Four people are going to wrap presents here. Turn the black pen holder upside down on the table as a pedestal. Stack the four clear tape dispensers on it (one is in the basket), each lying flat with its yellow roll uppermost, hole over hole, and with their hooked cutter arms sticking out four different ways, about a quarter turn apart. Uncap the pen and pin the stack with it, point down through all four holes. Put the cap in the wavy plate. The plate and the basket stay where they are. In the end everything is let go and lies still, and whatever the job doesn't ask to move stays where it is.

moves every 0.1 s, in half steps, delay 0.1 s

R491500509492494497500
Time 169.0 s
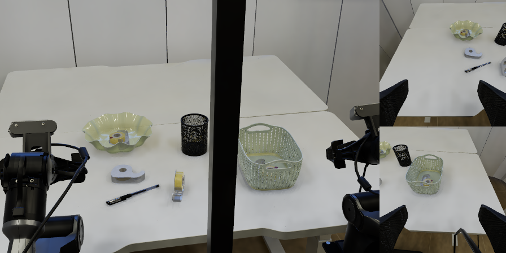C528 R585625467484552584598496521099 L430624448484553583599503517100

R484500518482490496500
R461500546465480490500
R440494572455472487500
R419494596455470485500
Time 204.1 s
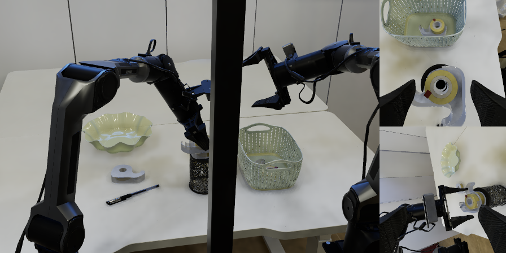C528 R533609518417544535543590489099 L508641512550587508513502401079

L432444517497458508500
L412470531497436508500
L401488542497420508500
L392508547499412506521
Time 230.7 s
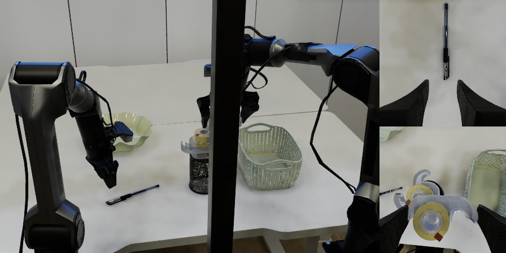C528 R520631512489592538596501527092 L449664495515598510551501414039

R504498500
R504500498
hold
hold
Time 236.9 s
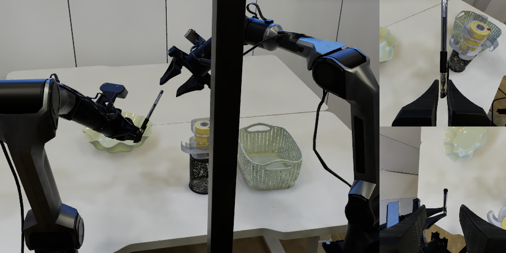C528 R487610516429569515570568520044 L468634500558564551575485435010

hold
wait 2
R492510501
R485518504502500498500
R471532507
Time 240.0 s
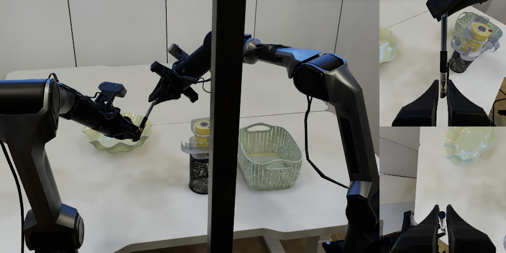C528 R476620520428567519570569521007 L467634500557563552575485436010

R535380600535530530493 L509560453478512502491
R536384594533528528493 L511560453478512502491
R518416554522518522493 L516538464484512500491
R510462519507508509493 L508522483490506501491
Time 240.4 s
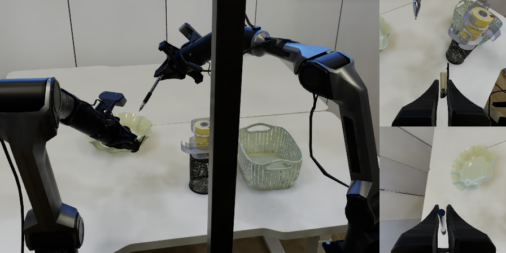C528 R479606533425554538564573524007 L468640496558568545573481435010

R507480509504504504493 L505518487492504501491
R507482507502504504493 L505516489494504499491
R507482507 L507516491494504499491
R506484505 L505514490
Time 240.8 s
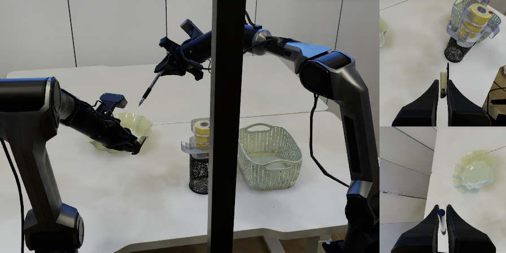C528 R479606533425554538564573523007 L468641495558569543573480435010

R504486504 L503510492
R504488504 L502504496
R504494504
R504498504
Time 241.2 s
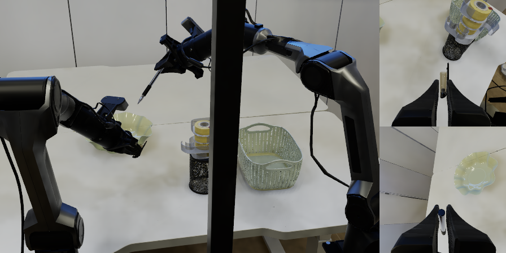C528 R479604534424552539563574524007 L468642494559569542572478434010

hold
hold
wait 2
R511500491509498495493 L496500516498498502491
R522498480517498490493 L491498531496498504491
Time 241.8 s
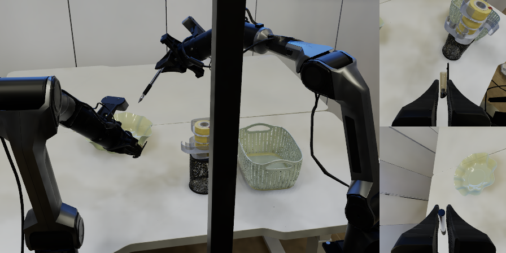C528 R481603534424552541563573525007 L468643495558570541572478434010

R550494461541494478493 L480496570491494507491
R573494443558490468493 L473492602487492509491
R588494429573486462493 L466494625485488512491
R595490424579482460494 L461498633486486515491
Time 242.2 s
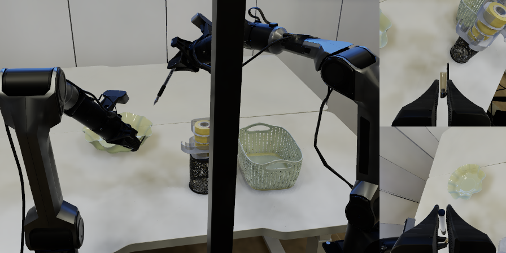C528 R494600525430548553571551548007 L464643511553576537575477438010

R593494426581480462493 L459500636488482519491
R586498427578478464493 L459502638490482519491
R565510441564480469494 L457502638494478519491
R547522455549484471493 L455502636498476522491
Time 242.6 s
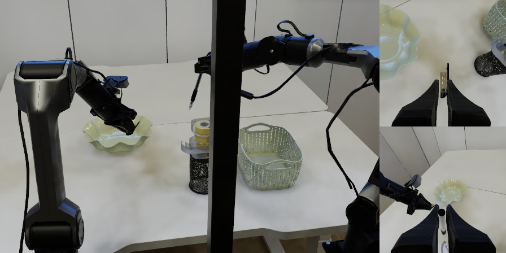C528 R508598514431536563570514570007 L458645534541584537583483447010

R521530476526490481494 L454510632498472522491
R503534490509494487494 L452518626500470522491
R494528495501496492493 L450542611496466522491
R494522495499498494494 L449562601494466519491
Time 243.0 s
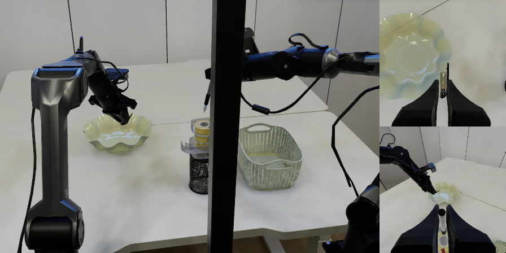C528 R510599513431534564569504572007 L451652554524589538591492460010

R494522495498498496494 L452578587494468517491
R494524495 L456586576494470517491
R494524495496498496494 L469578563499478512491
R494522495496498496494 L482568554503484508491
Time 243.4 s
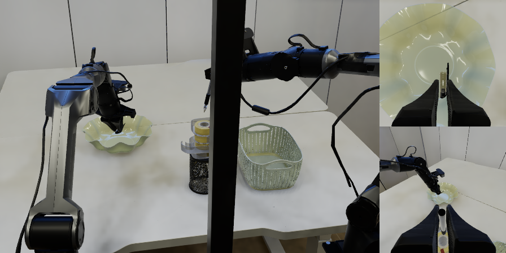C528 R510599512431534564569503573007 L445667564511593535596498473010

R496520498 L493548544506490505491
R498516500 L498532538508494503491
R498512500 L499510532510496501491
R498504500 L499496528510498499491
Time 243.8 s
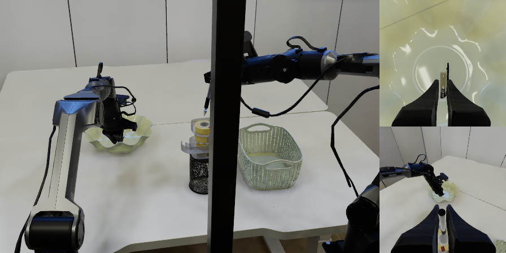C528 R510602512431536563568502573007 L445678567509594533597500476010

L497486524510498499491
L498486520510498499491
L498486516508498501491
L498486516508498501491
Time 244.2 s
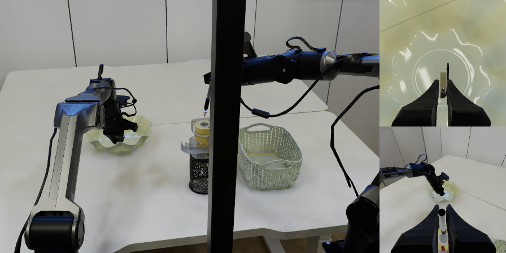C528 R510602512431536563568502573007 L445678568508593534597500476010

L498486516508498499491
L498486514508498499491
L497486514508498501491
L497488510506498501491
L497490506
L500492504
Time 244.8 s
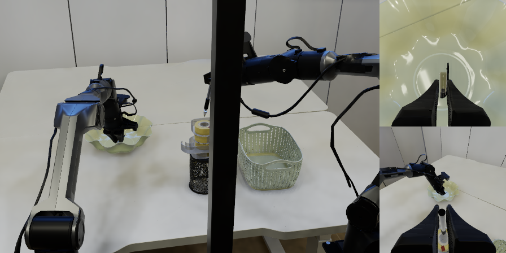C528 R510602512431536563568502573007 L445677570508593537597500477010

L500492502
L500492502
L500494502
L500494502
L500494502
L500494502
L500496500
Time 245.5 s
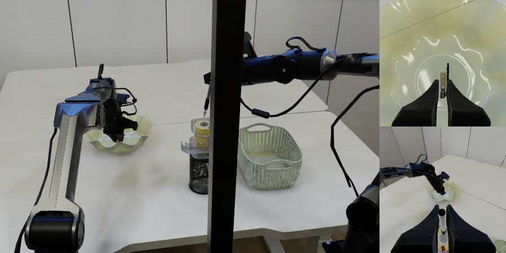C528 R510602512431536563568502573007 L445677570508592538597501477010

hold
hold
L500504498
L500504498
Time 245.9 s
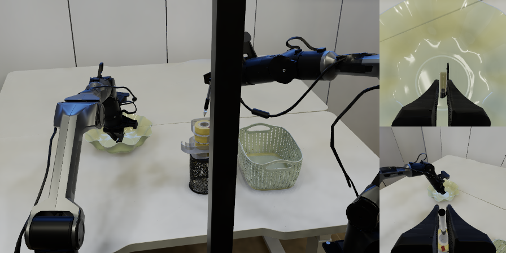C528 R510602512431536563568502573007 L445676570508592538597501477010

L500504498
L500504498
L500504498
L500504498
R504498496 L500504498498500500535
R507498493 L500504498498500500535
R504506496 L500502498498500500526
R502512498498500498494 L500504498498500500507
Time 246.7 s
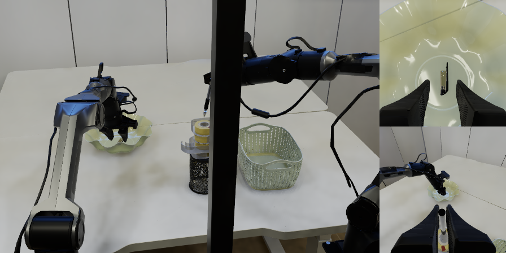C528 R510602512431537563568503573007 L445676570508592538597501477043

R498526502497500494494 L499490492
R493536505495500491494 L495478487
R491550509491500489494 L493448475
R489556511491500489494 L488422464
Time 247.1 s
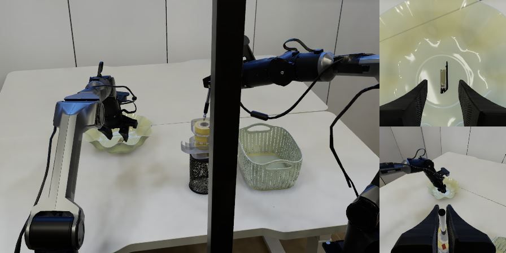C528 R509608513433541562569504573007 L445672568508592538597501477043

R491558509491498489494 L486406458
R491556509491498489494 L485404456
R491556507491498489494 L484426462
R493556507491500489494 L485448468
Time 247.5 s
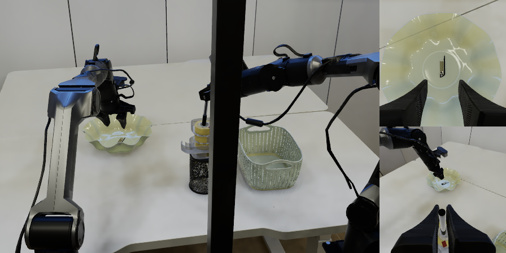C528 R507616514434547559568504573007 L445657564509592539597501476043

R495554508491500489494 L488476479
R495554508491500489494 L489494487
R497550506493500489494 L489502491
R500550504493500489494 L489502493
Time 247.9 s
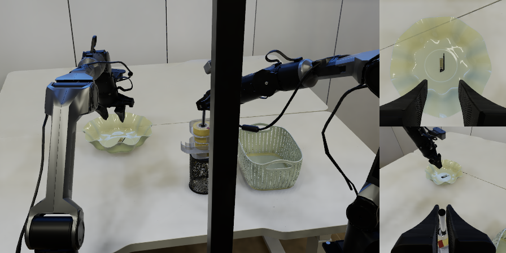C528 R505623515437553556568504573007 L444654562509592539597501476043

R502530502497500492494 L489502493
R502520498497500494493 L491502493
R504514498 L493500493
R504514498 L496498496
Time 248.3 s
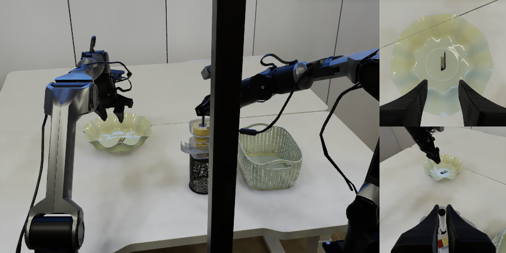C528 R505625515438555556569504572007 L443655561508592537597501477043

R504514498
R504514498
R504514498
R504512498
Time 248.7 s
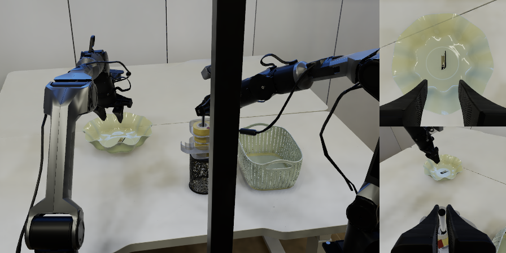C528 R505625515438555556569503573007 L443654561508592537597501477043

R502512498
R502512498
R502510498
R502510498
R502510498
R502508498
R502506498
R502506500
R502506500
R502494498502500500494
R502480496504500504494
R502482496
R502484498
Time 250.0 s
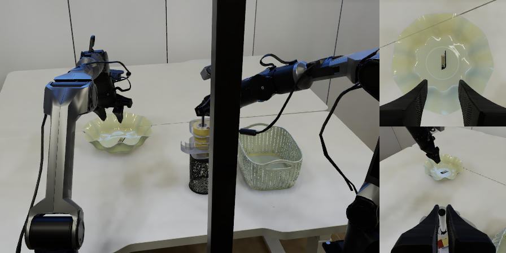C528 R505625515438555556568502573007 L443654561508592537597501477043

R500486502
R496486504
R496486498
R495486493502498504494
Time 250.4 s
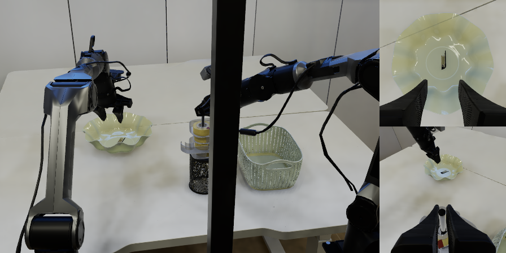C528 R505625515438555556568502573007 L443654561508592537597501477043

R499488490
R505488489
R513488493499502506494
R518488498499506506494
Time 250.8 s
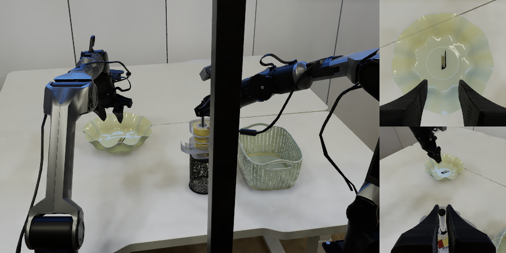C528 R505625515437555556567500575007 L443654561508592537597501477043

R516488504499506506494
R513488511499508506494
R507488513500506504494
R502488514500504504494
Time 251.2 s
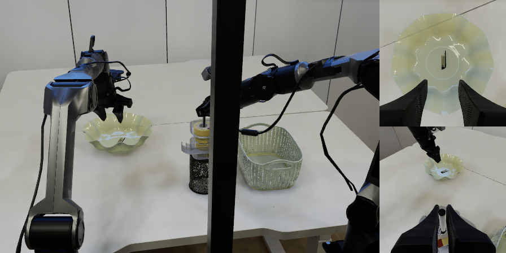C528 R506625515438555556568502573007 L443654561508592537597501477043

R497486510
R493486505502500504494
R494486499
R496486496
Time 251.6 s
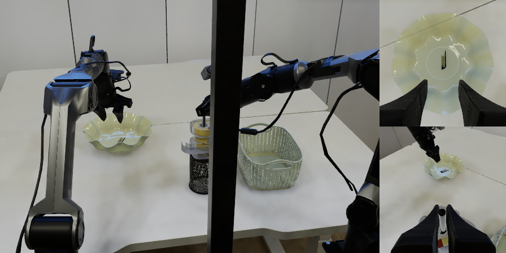C528 R505625515438556556568502574007 L443654561508592537597501477043

R500486498501502506494
R504488502501502506494
R504494502500502504494
R502500502
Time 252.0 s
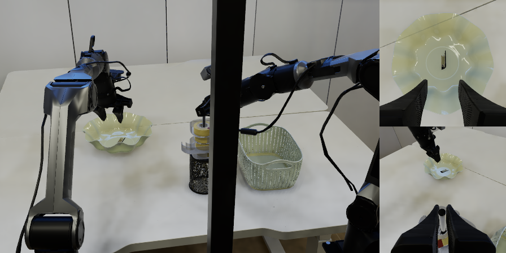C528 R505625515438556555567501574007 L443654561508592537597501477043

R502504504498504504494
R502510504496504504494
R502508504496504504494
R502508504496504504494
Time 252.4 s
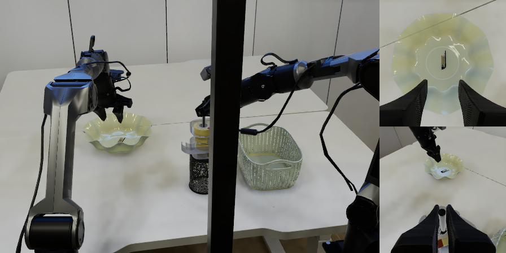C528 R505625515438556555567501574007 L443654561508592537597501477043

R502508504496504504494
R502508504498504504494
R502508504
R502508504496504504494
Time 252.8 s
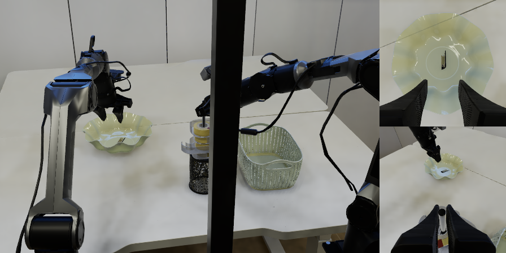C528 R505625515438555555567501574007 L443654561508592537597501477043

R502508502
R502508502496504502494
R504494500499504506494
R506480499501504508494
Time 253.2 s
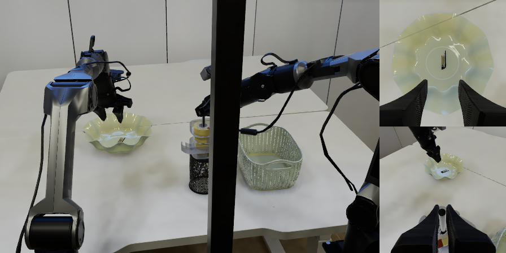C528 R505625515438555556567501574007 L443654561508592537597501477043

R506482499501504506494
R504484498501504506494
R500484504501502506494
R495484508501502506494
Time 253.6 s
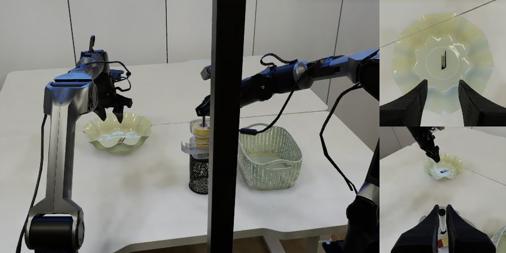C528 R505625515438555556568502573007 L443654561508592537597501477043

R492484499502498504494
R491484491501500508494
R497484488501500508494
R505484487501502508494
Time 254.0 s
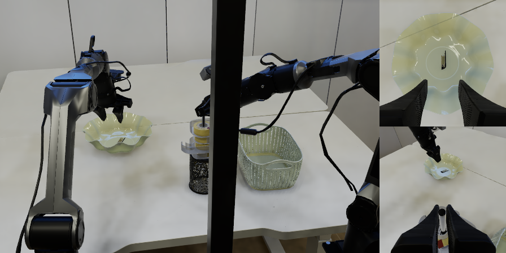C528 R505625515438555556567500574007 L443654561508592537597501477043

R511484491501502508494
R517484496499504508494
R515484506499506506494
R513484513499508508494
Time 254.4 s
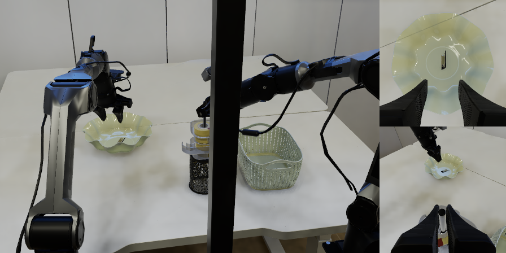C528 R506625514438555556567501574007 L443654561508592537597501477043

R506484515499506506494
R500484518501506506494
R493484511502502504494
R487484505501500506494
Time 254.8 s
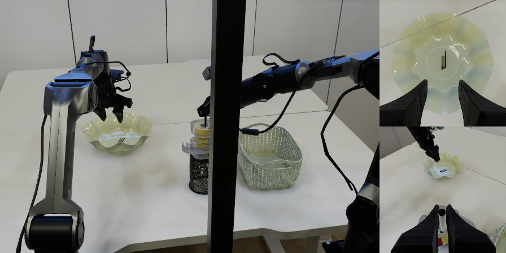C528 R506625515439556556568502573007 L443654561508592537597501477043

R490484499503500506494
R495484493503500506494
R498484498501502508494
R504484500501502508493
